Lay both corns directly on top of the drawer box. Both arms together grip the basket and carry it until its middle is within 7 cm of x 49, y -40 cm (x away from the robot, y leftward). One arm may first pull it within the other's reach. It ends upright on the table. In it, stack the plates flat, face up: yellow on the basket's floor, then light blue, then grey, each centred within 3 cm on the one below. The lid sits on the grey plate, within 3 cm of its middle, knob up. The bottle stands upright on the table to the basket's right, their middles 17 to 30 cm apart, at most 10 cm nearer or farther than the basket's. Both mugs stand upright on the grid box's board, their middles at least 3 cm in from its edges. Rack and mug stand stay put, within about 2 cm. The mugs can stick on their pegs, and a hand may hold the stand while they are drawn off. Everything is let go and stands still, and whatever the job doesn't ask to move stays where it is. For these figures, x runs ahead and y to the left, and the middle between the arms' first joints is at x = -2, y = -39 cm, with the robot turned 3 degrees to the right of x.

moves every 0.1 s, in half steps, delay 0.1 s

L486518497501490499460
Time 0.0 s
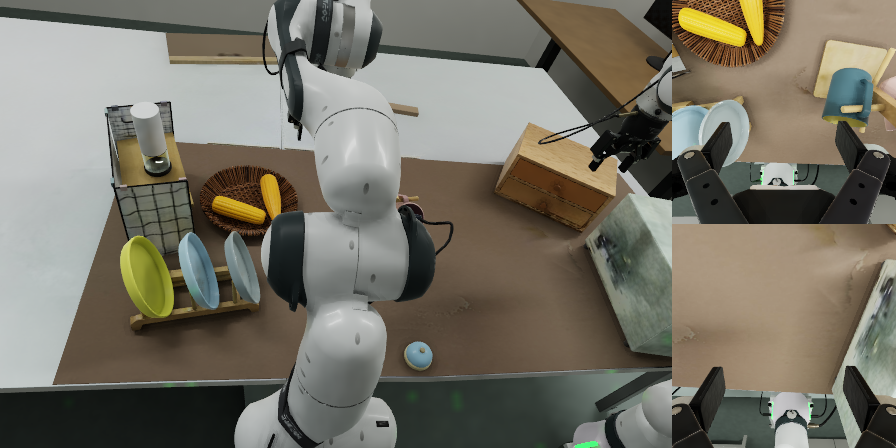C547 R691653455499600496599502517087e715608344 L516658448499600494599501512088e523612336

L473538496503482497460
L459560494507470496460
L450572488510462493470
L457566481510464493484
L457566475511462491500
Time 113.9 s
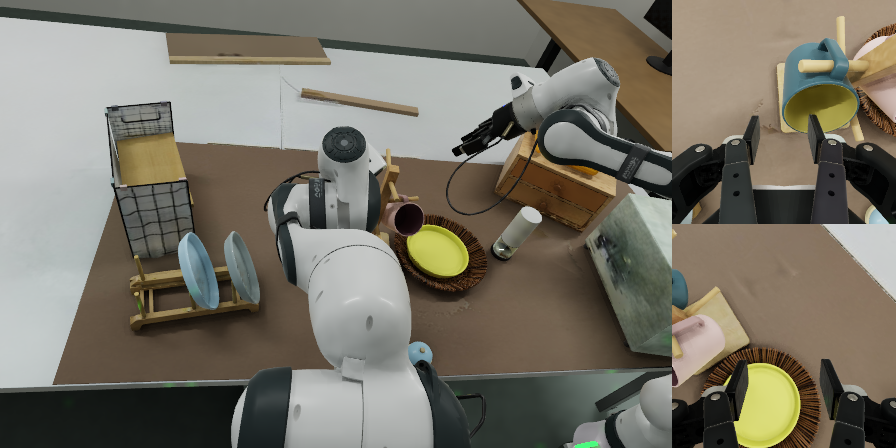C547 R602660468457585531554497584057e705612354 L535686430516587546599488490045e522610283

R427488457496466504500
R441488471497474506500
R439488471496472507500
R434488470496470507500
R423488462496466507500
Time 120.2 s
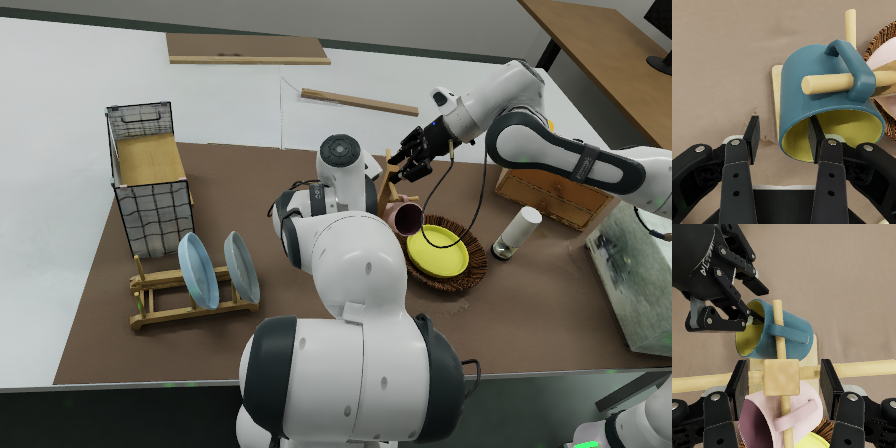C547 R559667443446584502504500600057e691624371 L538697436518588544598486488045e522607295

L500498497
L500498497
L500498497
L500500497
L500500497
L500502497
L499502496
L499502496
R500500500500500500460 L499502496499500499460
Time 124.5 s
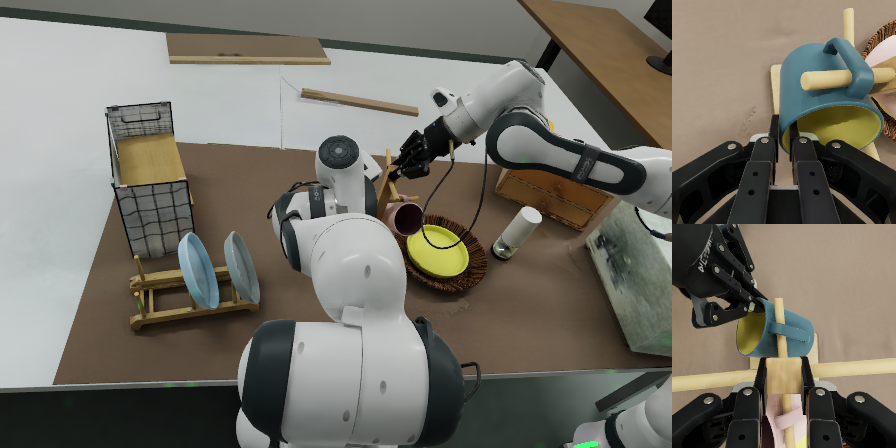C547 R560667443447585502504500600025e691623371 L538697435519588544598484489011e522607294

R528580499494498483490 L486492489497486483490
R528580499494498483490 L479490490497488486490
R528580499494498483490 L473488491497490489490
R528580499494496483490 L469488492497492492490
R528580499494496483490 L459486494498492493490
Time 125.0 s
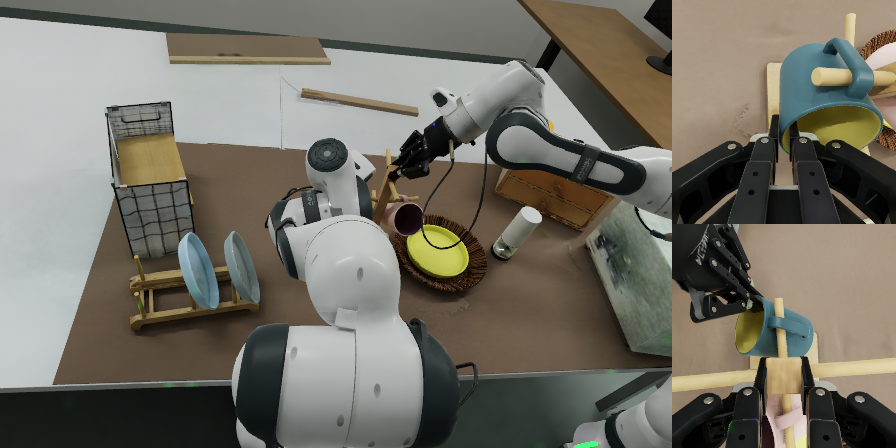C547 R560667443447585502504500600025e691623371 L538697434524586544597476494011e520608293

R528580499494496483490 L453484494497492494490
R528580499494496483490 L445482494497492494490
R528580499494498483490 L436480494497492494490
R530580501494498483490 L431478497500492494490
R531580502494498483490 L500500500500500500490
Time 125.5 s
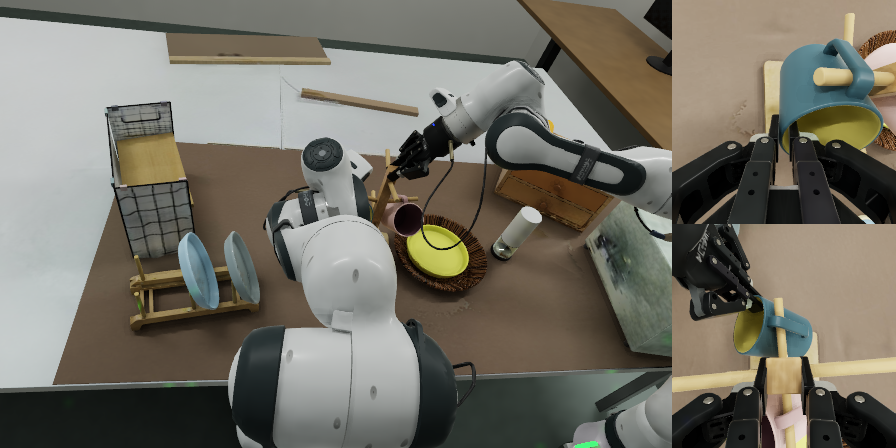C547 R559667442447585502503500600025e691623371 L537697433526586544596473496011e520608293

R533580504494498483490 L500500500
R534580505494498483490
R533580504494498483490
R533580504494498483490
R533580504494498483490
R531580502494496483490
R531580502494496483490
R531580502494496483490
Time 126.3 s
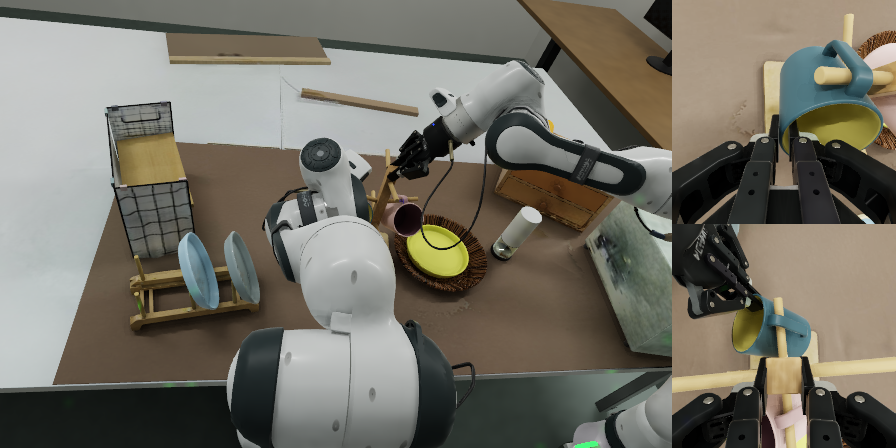C547 R559667442447585502504500600025e691623371 L537697434526586544596473495011e520608292

R531580502494496483490
R531580502494496483490
R531580502494496483490
R531580502494496483490
R531580502494496483490
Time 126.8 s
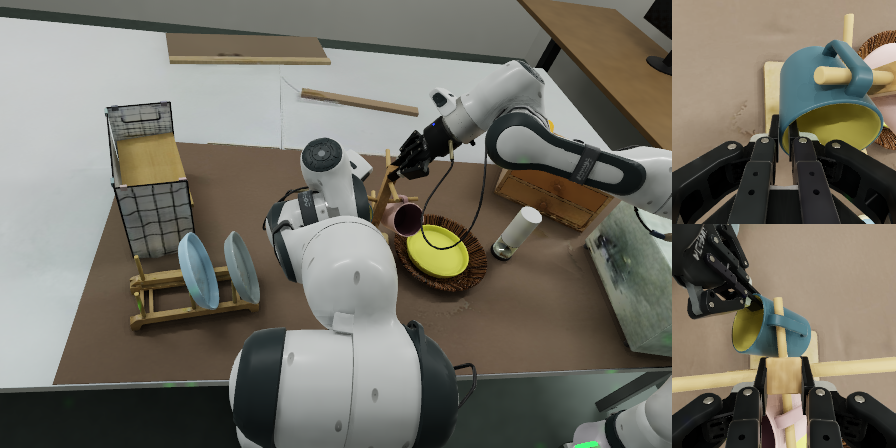C547 R560667442447585502504500600025e691623371 L537697434526586544596474495011e520608292

R531580502494496483490
R530580501494496483490 L501502499498492493490
R530580501494496483490 L504502496497486489490
R531580502494496483490 L497500497497486489490
R530580501494496483490 L491498497497486489490
R530580501494496483490 L483498497498490490490
R530580501494496483490 L476496499498490490490
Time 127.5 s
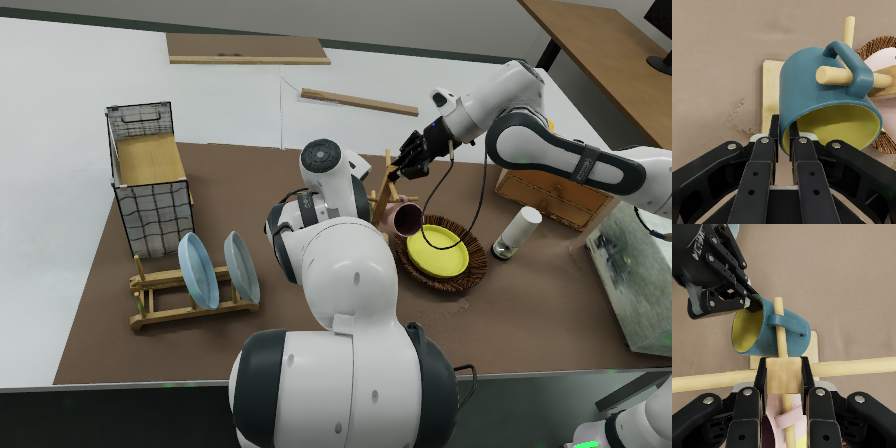C547 R560667442447585502504500600025e691623371 L537697433527586544596470499011e520608292

R530580501494496483490 L467494499500492492490
R531580502494496483490 L462492499498492493490
R531580502494496483490 L453490499498492493490
R531580502494496483490 L448490500498492493490
R531580502494496483490 L442488500498492493490
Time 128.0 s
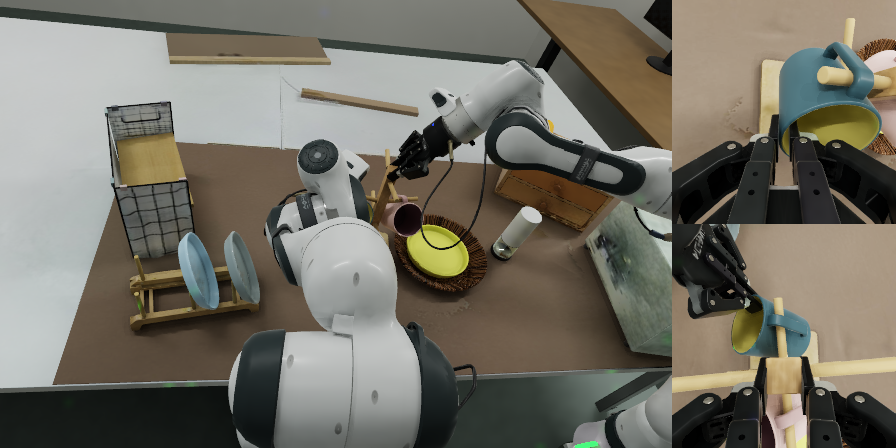C547 R559667442447585502504500600025e691624371 L537697433528585544595468501011e520608292

R531580502494496483490 L436486500500492494490
R531580502494496483490 L431486500500492494490
R533580504494498483490 L426484501500492494490
R533580504494498483490 L426484501501492496490
R534580505494498483490 L422484503501492496490
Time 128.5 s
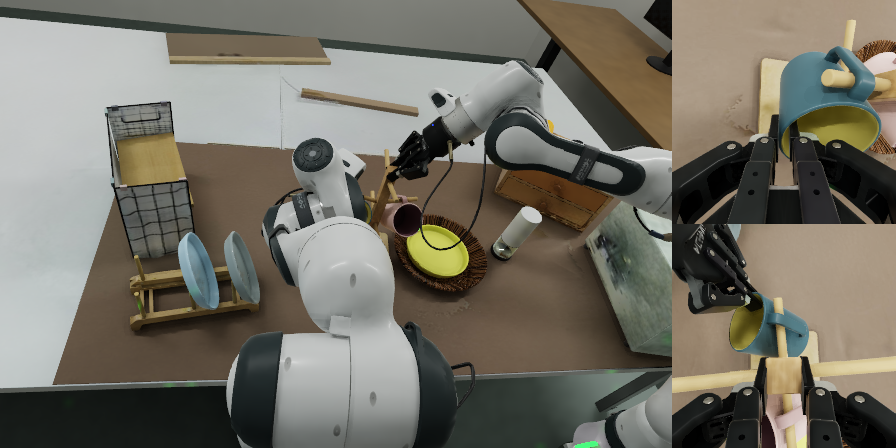C547 R559667442447585502503500600025e691624371 L536696433529585543594466503011e520608292

R535580506494498483490 L500500500500500500490
R535580506494498483490 L500500500
R535580506494498483490
R535580506495498485490
R535580506495498485490
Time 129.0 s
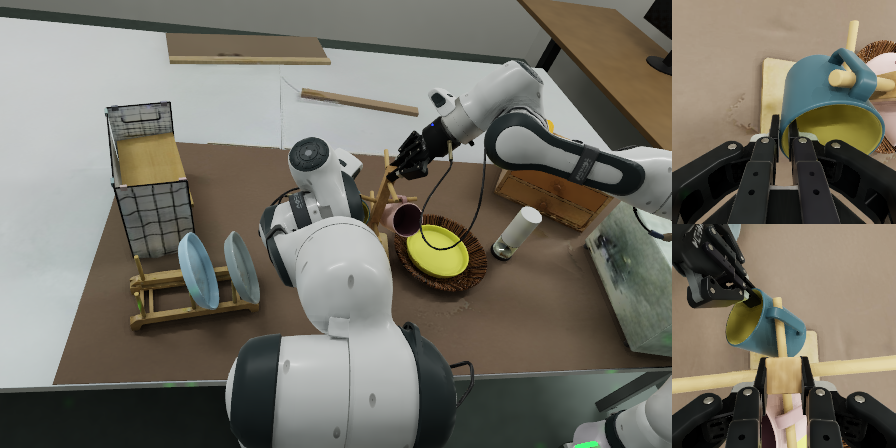C547 R559667442447585502504500600025e691624371 L535696432529585543594466503010e520608291

R535580506495498485490
R535580506495498485490
R535580506495498485490
R535580506495498485490
R535580506495498485490
R535580506495498485490
R535580506495498485490
R535580506495498485490
R535580506495498485490
R535580506495498485490
R535580506495498485490 L497498506502504507490
R535580506495498485490 L493496510504510513490
R535580506495498485490 L488494516507514521490
R535580506495498485490 L485492519508516524490
R535580506495498485490 L479490519506512520490
R535580506495498485490 L471490516503508514490
R535580506495498485490 L465488513502502507490
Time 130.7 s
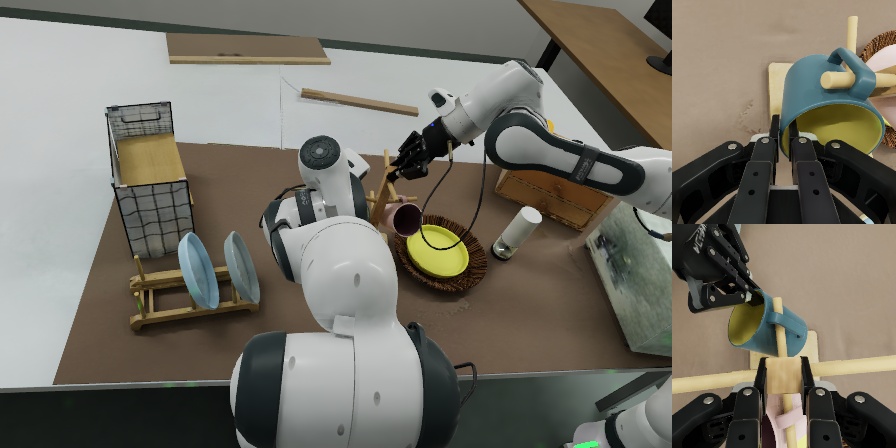C547 R559667442447585502504500600025e691624371 L535696433524587544597476495010e520608292

R535580506495498485490 L461488512
R535580506495498485490 L454486511501498501490
R535580506495498485490 L448486511500496500490
R535580506495498485490 L442484511
R535580506495498485490 L438484510500492497490
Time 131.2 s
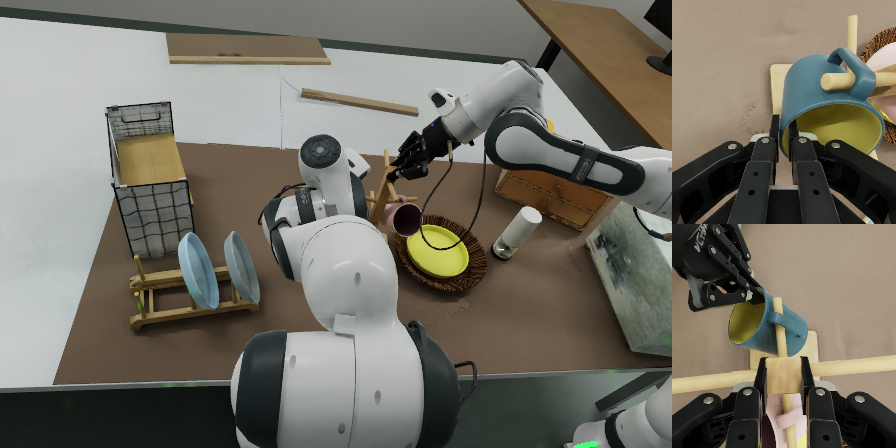C547 R559667442447585502504500600025e691624371 L534696434524587544597477492010e520608292

R535580506495498485490 L435482510500492497490
R535580506495498485490 L429482510500492497490
R535580506495498485490 L500500500500500500490
R535580506495498485490
R535580506495498485490
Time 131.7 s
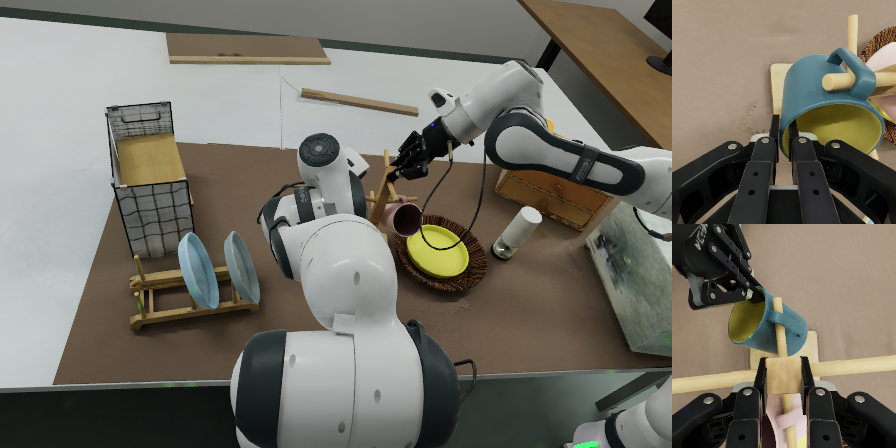C547 R559667442447585502504500600025e691624371 L534696434524587543597477492010e520608292

R535580506495498485490
R535580506495498485490
R535580506495498485490
R535580506495498485490
R534580505495498485490
R534580505495498485490
R534580505495498485490
R534580505495498485490
R534580505495498485490
R534580505495498485490
R534580505495498485490
R534580505495498485490 L503500497498492493490
R534580505495498485490 L507502496498484484490
R534580505495498485490 L513502493497476477490
R534580505495498485490 L514504491495470470490
R534580505495498485490 L503500494497474475490
R534580505495498485490 L491496497498480482490
R534580505495496485490 L482494499500486486490
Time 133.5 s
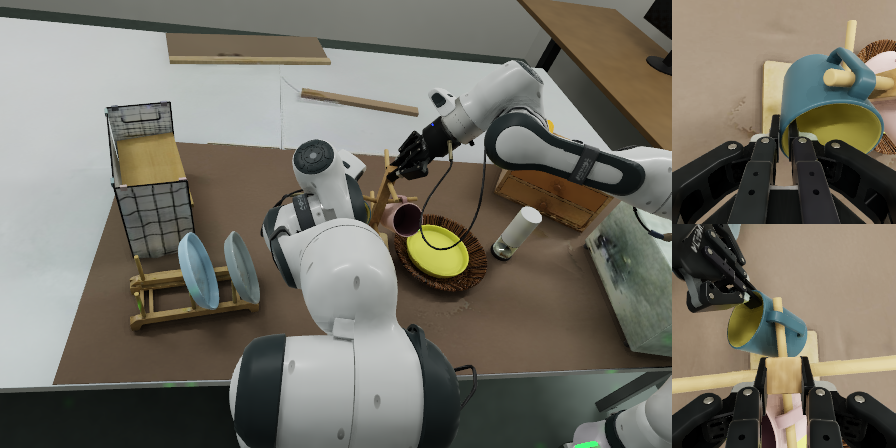C547 R559667442447585502504500600025e691624371 L536696433528585545595468502010e520608291

R534580505495496485490 L473492499498486487490
R534580505495496485490 L466490501498488487490
R534580505495496485490 L458488501498488487490
R534580505495496485490 L458488501500488489490
R534580505495496485490 L452486501498488490490
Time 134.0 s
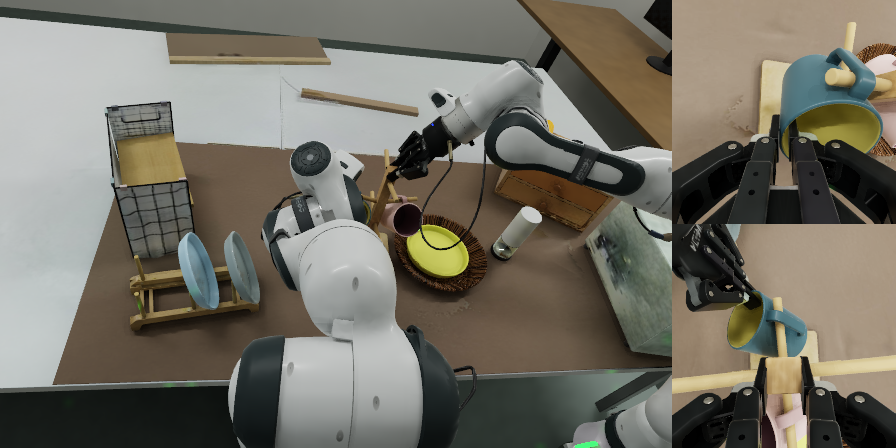C547 R559667442447585502504500600025e691624371 L536696432530584545594465504010e520608291

R534580505495496485490 L446486501498488490490
R534580505495496485490 L443484501498488490490
R534580505495496485490 L438484501498488490490
R534580505495496485490 L500500500500500500490
R534580505495496485490
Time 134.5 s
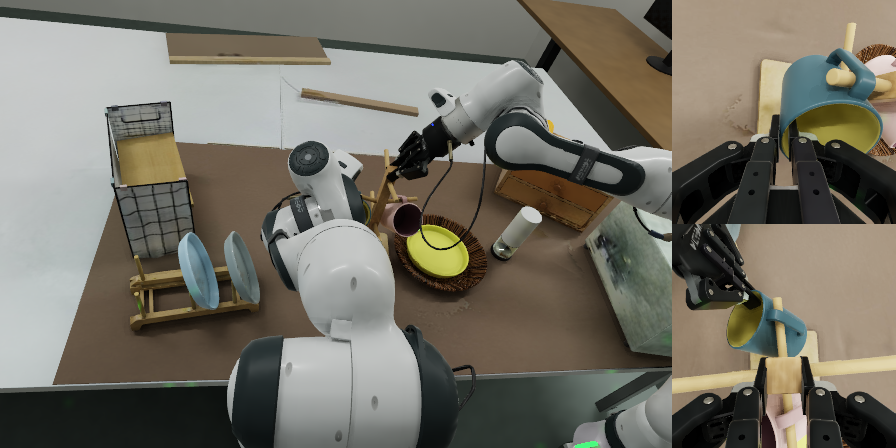C547 R559667442447585502504500600025e691624371 L536696432530584545593464504010e520608291

R534580505495496485490
R534580505495496485490
R534580505495496485490
R534580505495496485490
R534580505495496485490
R534580505495496485490
R534580505495496485490
R534580505495496485490
R534580505495496485490
R534580505495496485490
R534580505495496485490
R534580505495496485490
R534580505495496485490 L494496503502504507490
R534580505495496485490 L487492504502508516490
R534580505495496485490 L482490505502508516490
R534580505495496485490 L476488505502506513491
R534580505495496485490 L470488505502504507491
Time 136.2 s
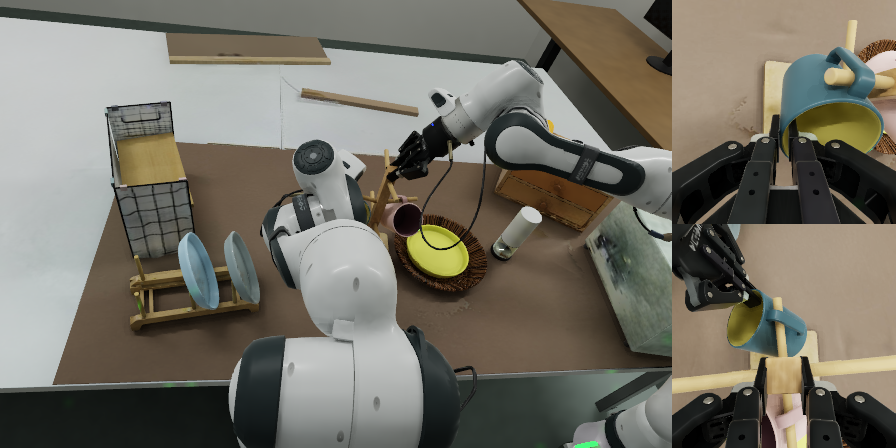C547 R559667442447585502504500600025e691624371 L535696432527585545595469501010e520608291

R534580505495496485490 L465486505500500503491
R534580505495496485490 L459486505
R534580505495496485490 L455484504
R534580505495496485490 L458484504
R534580505495496485490 L453484502499496499491
